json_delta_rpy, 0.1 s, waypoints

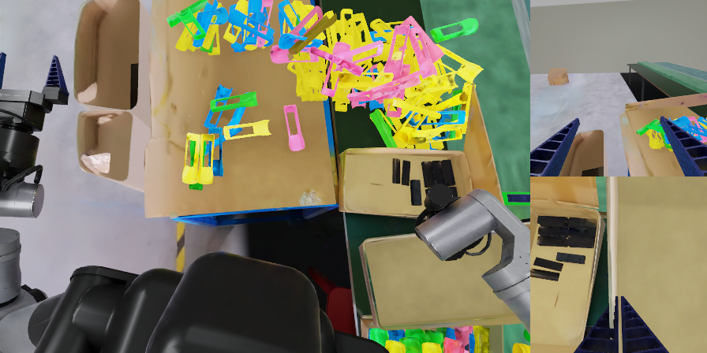R 270 -450 266, 6 -45 -89, -94 -32 10, 6. L 416 506 483, 99 15 7, 15 -99 -1, 103. Camera 177 -28 1015, 19 4 -98, 21 -98 0

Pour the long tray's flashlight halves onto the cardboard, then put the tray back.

{"right": {"position": {"x": -0.4, "y": -2.6, "z": -21.2}, "rotation": {"roll": 0.1, "pitch": 0.2, "yaw": -0.2}, "grip": 0.00}, "left": {"position": {"x": 0.3, "y": -1.1, "z": 0.4}, "rotation": {"roll": 0.1, "pitch": -0.1, "yaw": 0.1}}}
